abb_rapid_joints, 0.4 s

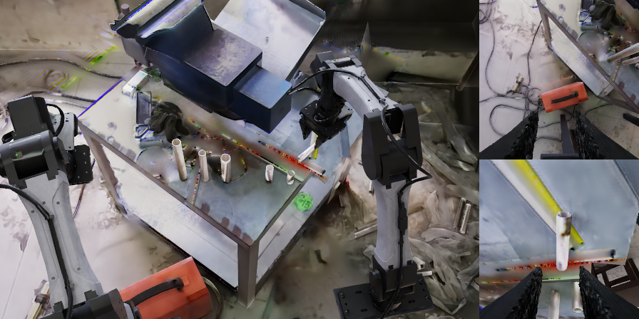R joints 4 125 104 -70 -12 60, 409 -213 57, -5 20 -98, -84 -54 -7, 38. L joints 11 77 98 -85 6 11, 270 321 299, 45 0 -89, -2 -100 -1, 37. Camera -249 88 1106, 51 -9 -85, -17 -98 0
T_ROB_R: MoveAbsJ [4.4,125.3,103.6,-70.4,-11.7,60.5], vmax, fine, tool0;
T_ROB_R: g_MoveTo 38.1;
T_ROB_L: MoveAbsJ [11.5,76.8,98.4,-85.2,5.7,11.0], vmax, fine, tool0;
T_ROB_L: g_MoveTo 37.3;

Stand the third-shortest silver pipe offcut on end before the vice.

T_ROB_R: g_MoveTo 38.2;
T_ROB_L: MoveAbsJ [11.4,76.1,98.0,-84.9,5.8,11.0], vmax, fine, tool0;
T_ROB_L: g_MoveTo 38.5;
